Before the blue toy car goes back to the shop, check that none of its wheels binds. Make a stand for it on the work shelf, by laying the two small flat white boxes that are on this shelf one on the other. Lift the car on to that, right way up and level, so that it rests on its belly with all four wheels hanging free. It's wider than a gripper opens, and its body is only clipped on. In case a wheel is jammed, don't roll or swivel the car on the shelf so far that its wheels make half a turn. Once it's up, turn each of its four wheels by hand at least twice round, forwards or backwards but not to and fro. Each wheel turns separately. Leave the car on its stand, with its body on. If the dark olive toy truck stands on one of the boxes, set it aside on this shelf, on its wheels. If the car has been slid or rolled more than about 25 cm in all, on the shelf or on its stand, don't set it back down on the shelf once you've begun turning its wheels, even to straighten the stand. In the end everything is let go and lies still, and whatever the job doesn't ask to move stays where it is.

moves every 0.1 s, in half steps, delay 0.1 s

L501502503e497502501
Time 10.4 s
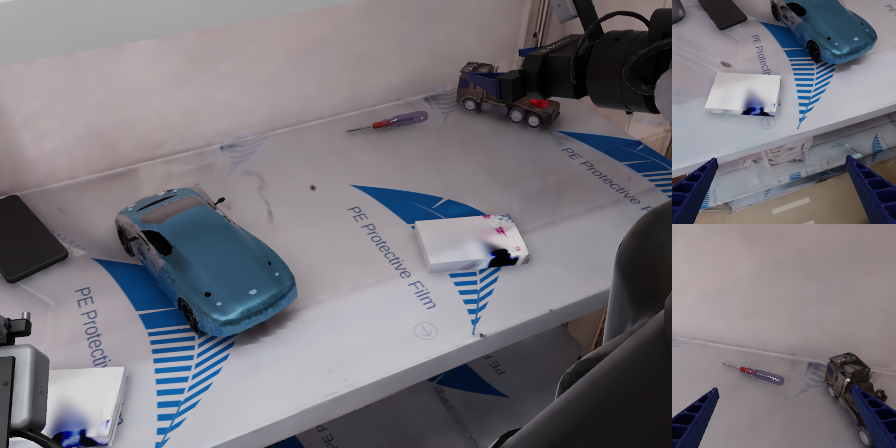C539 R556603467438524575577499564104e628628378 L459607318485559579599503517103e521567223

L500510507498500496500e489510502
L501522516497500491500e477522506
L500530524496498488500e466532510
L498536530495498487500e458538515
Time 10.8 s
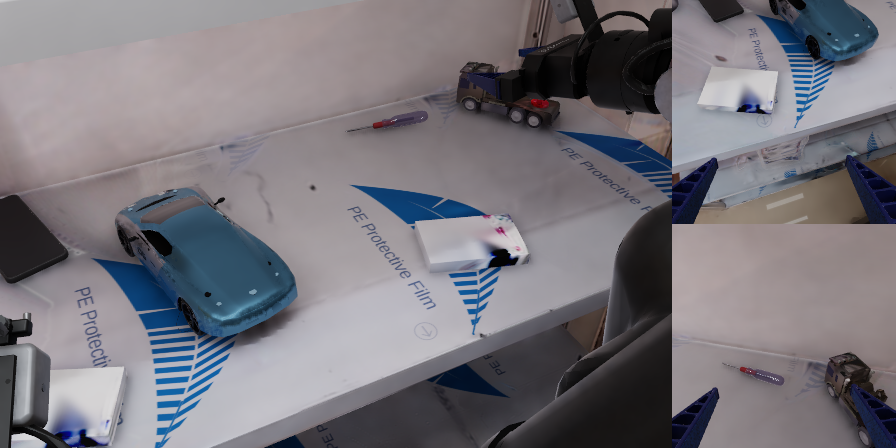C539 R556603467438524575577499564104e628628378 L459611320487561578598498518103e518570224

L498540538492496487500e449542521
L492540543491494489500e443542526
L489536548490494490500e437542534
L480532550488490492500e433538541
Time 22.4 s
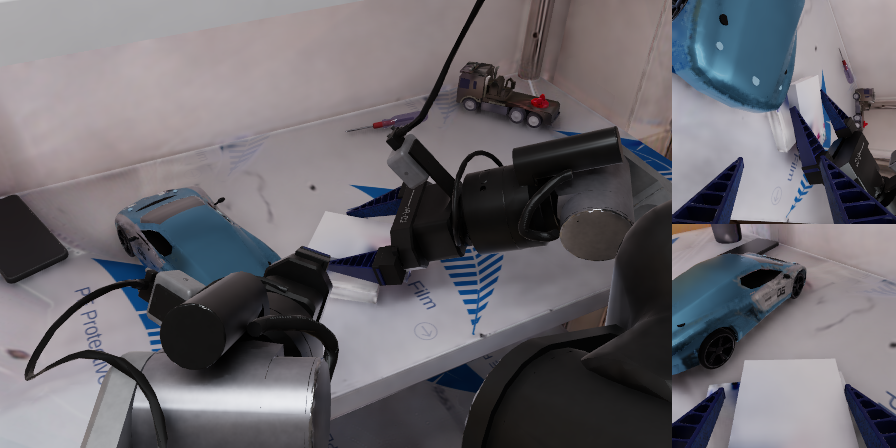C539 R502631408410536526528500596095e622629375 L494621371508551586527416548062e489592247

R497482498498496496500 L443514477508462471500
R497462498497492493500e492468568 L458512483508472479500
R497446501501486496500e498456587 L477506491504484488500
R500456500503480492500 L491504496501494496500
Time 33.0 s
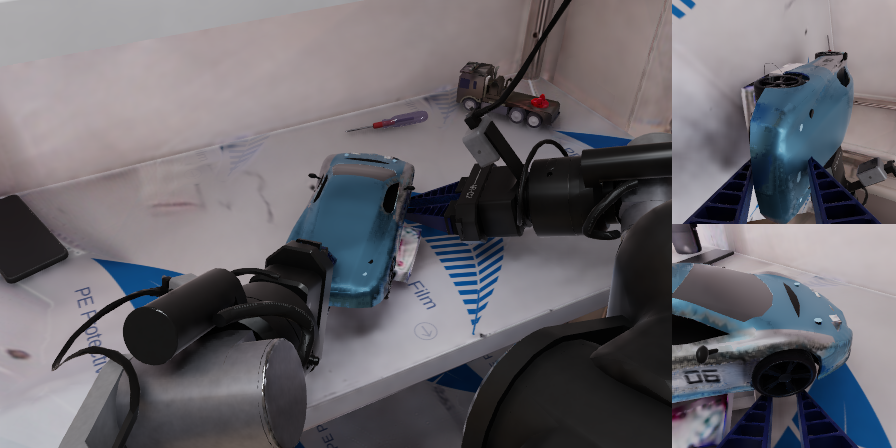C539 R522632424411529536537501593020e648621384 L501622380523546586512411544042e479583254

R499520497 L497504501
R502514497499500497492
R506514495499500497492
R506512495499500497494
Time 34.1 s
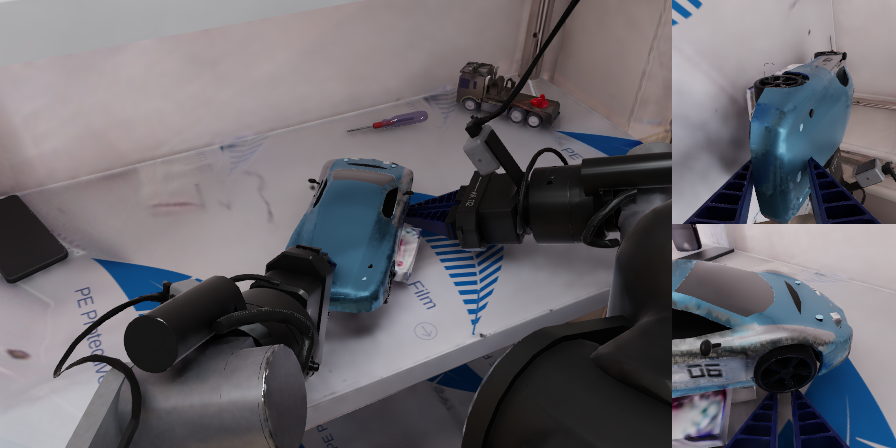C539 R523634424411528536537500593012e648621383 L501623380523546586512411544042e479584254

R501506498
R501504498
hold
hold
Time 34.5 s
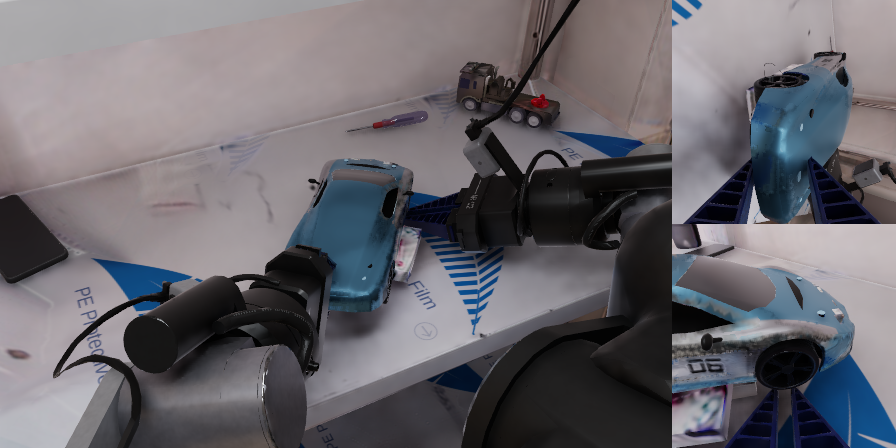C539 R523634423411529536537500593012e648622383 L501623380523546586512411544042e479584254

hold
R501502496499502502500
R501502491501502503500
R502488494
R499474497
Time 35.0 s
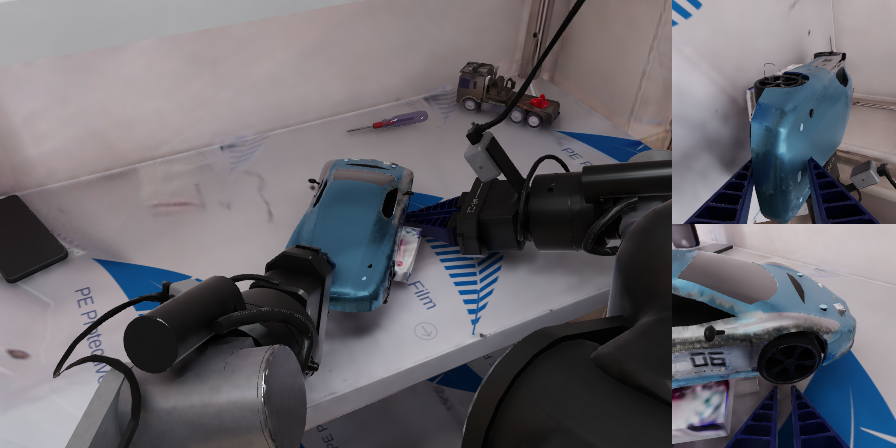C539 R523635423411528537538500592012e648623381 L501623380523546586512411544042e479584254

R511476547501514503500
R524486595501528503500
R519502571502522501500
R505516525502508501500
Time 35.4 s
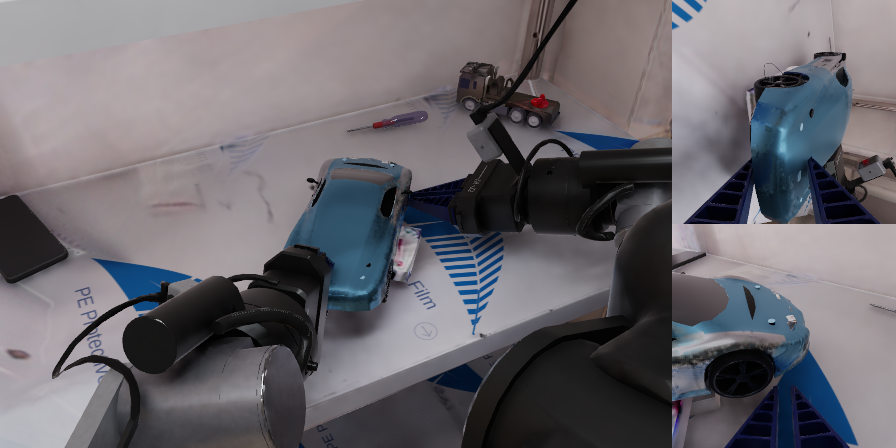C539 R526633432416528546548500588012e647623380 L500623380522546586512411544042e479584254

R488518455500486500500
R476510408498472499500
R483488433499480502500
R493472478499494502500
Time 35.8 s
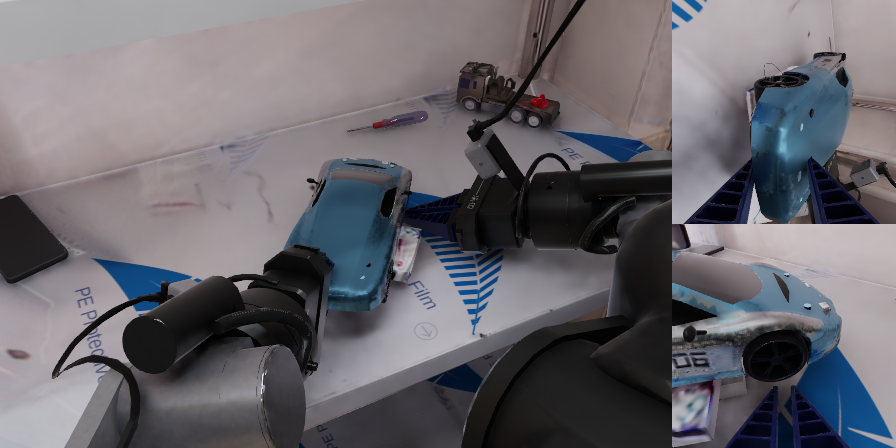C539 R523635424412528538540501592012e647623380 L500623380522546586512411544042e479584254

R511478547500514500500
R524484595502528501500
R519502571502520501500
R505516525502506501500
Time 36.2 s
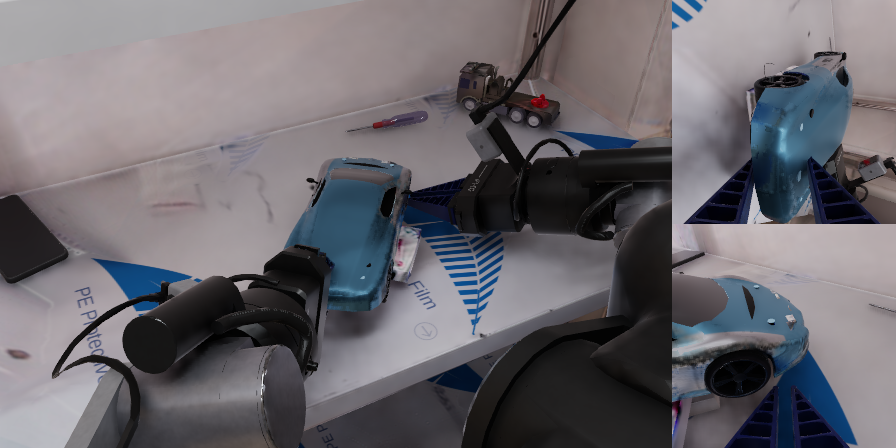C539 R526633432416528546548500588012e646624380 L500623380522546586512411544042e479584254

R489518456500486500500
R476510405500472500500
R482486431499480502500
R493474478499494502500
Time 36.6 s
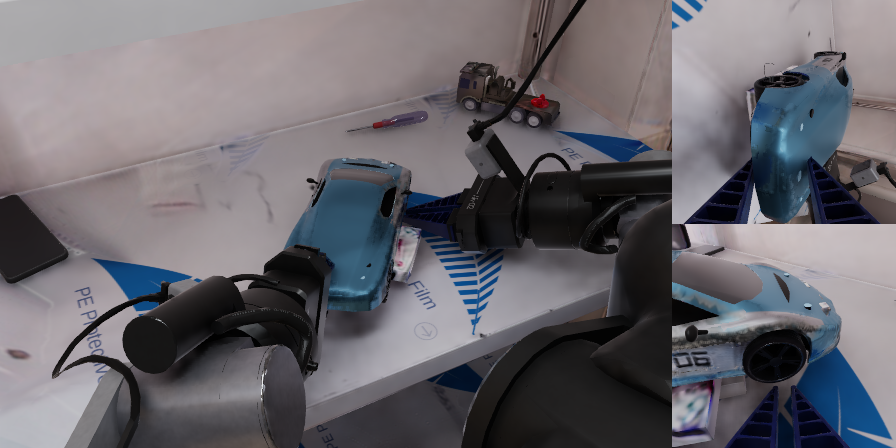C539 R523635424412528538540500592012e647624380 L500623380522546586512411544041e479584254

R513476548502514501500
R524486595502528501500
R519504571501520503500
R505518525499506502500
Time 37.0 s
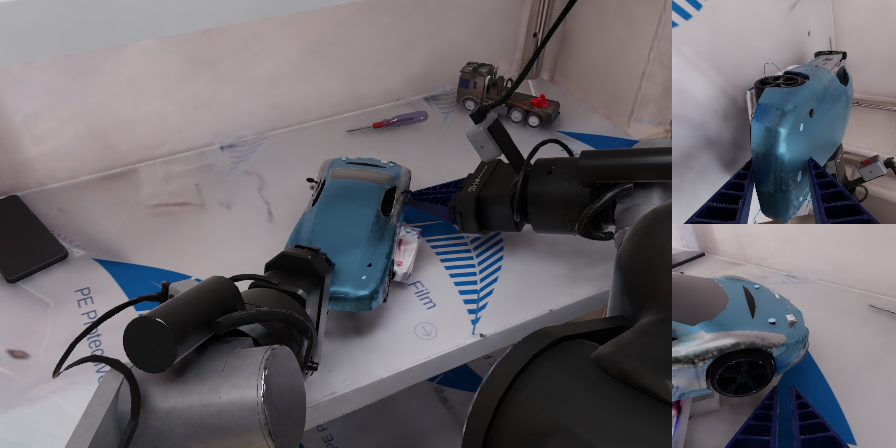C539 R526632432416528546548500588012e646624380 L500623380522546586512411544041e479584254

R489520456498488499500
R475508407500472500500
R480486430500478500500
R495474479
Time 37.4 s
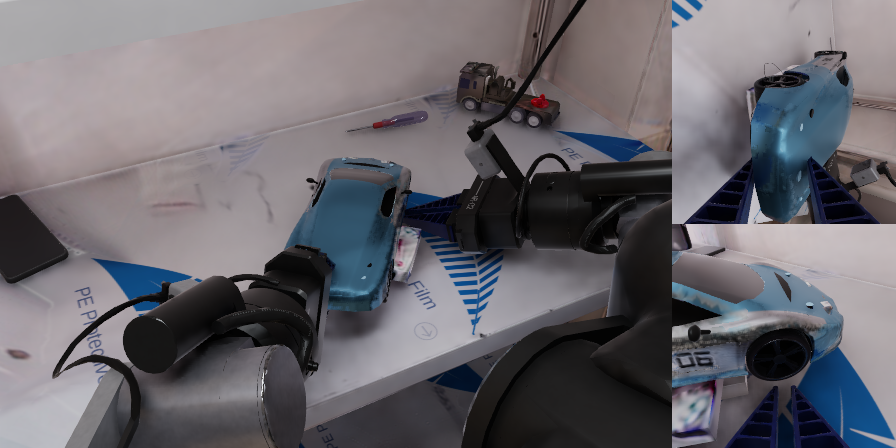C539 R523635424412528538540501592012e647624379 L500623380522546586512411544041e479584254

R511474547502514501500
R526486596501528503500
R519504571501522503500
R506518523502508501500
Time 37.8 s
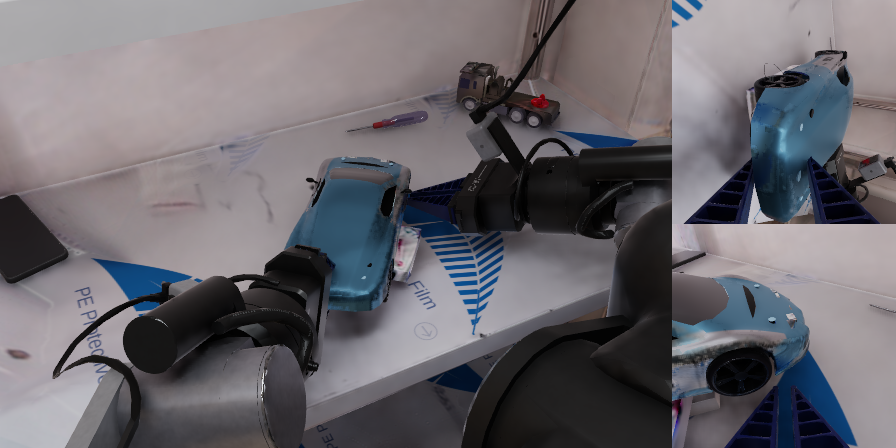C539 R526632432416528546548500588012e646624380 L500623380522546586512411544041e479584254

R488518455500486500500
R476510408500472500500
R482486431499480502500
R494474477499494502500
